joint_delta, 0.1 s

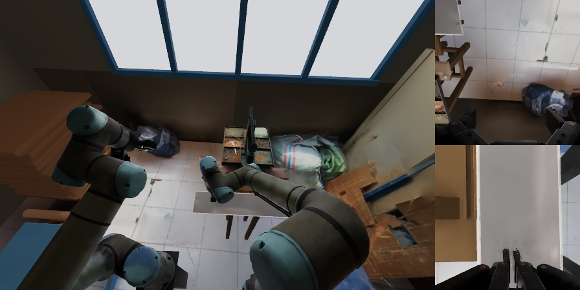R joints 118 -83 123 -127 -95 -59, 335 25 700, -1 -9 -100, -100 5 0, 6. L joints 72 -125 112 -104 -83 -15, 380 331 1048, 47 -1 -88, 2 100 -1, 87. Camera -73 4 1574, 68 2 -74, 2 -100 0

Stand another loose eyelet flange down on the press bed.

R508502495511454405494
